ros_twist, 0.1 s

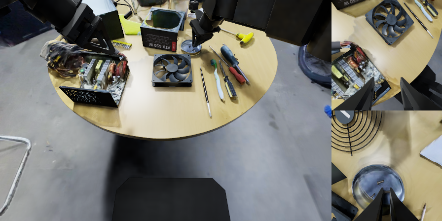R 750 -92 21, 17 25 -95, 50 -86 -14, 10. L 522 169 178, 17 -45 -88, -68 -69 23, 39. Base. Camera 219 25 407, 50 0 -87, 0 -100 0

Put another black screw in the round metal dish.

right_twist: {linear: {x: 0.007, y: 0.002, z: 0.010}, angular: {x: 0.05, y: -0.01, z: -0.02}}
right_gripper: {position: 0.000}
left_twist: {linear: {x: 0.000, y: 0.000, z: 0.000}, angular: {x: 0.00, y: 0.00, z: 0.00}}
left_gripper: {position: 0.040}
cmd_vel: {linear: {x: 0.000, y: 0.000}, angular: {z: 0.00}}
